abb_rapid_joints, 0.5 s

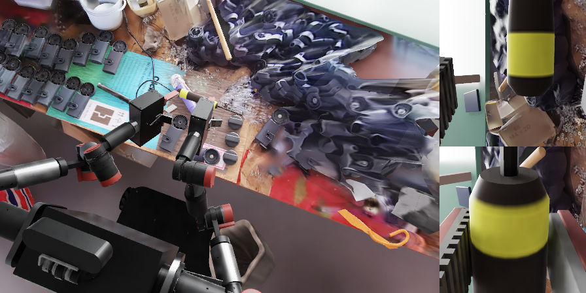R joints 146 -120 -104 -97 -27 101 100, 511 -90 344, 85 5 -53, -53 1 -85, 25. L joints -130 -117 155 -112 21 111 41, 471 13 377, 81 -31 -50, -52 2 -86, 47. Camera 155 -252 1304, 24 9 -97, 34 -94 0
T_ROB_R: MoveAbsJ [146.2,-120.3,-104.1,-97.3,-27.5,101.1,99.6], vmax, fine, tool0;
T_ROB_R: g_MoveTo 25.0;
T_ROB_L: MoveAbsJ [-129.8,-117.3,155.5,-111.9,21.3,110.9,40.7], vmax, fine, tool0;
T_ROB_L: g_MoveTo 47.1;

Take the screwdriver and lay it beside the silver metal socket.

T_ROB_R: MoveAbsJ [146.6,-119.5,-104.4,-97.5,-26.4,101.8,100.4], vmax, fine, tool0;
T_ROB_R: g_MoveTo 0.0;
T_ROB_L: MoveAbsJ [-127.0,-117.0,154.5,-108.1,22.8,104.7,40.7], vmax, fine, tool0;
